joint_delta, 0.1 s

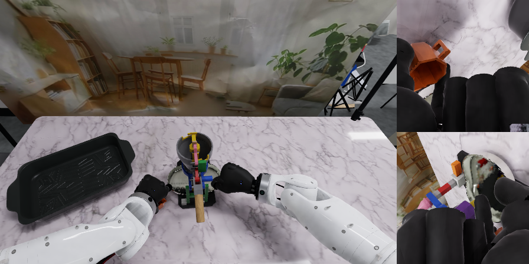R joints 108 49 -135 -82 -113 -15 -35, 460 -97 69, 33 19 -92, -40 -86 -33, 19, tips -14 -134 184, 0 -163 191, -24 -135 99, -2 -129 88, 10 -129 84. L joints 62 -46 -16 -103 79 30 -34, 410 129 27, 1 0 -100, 100 -7 1, 38, tips -21 130 201, -6 174 192, -23 135 90, -9 132 79, 7 126 76. Camera 96 -11 705, 68 0 -73, 0 -100 1

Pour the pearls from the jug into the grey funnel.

R500500500500500500500503t500500500i500500500r500500500 L501501500501499500502486t500500500i500500500
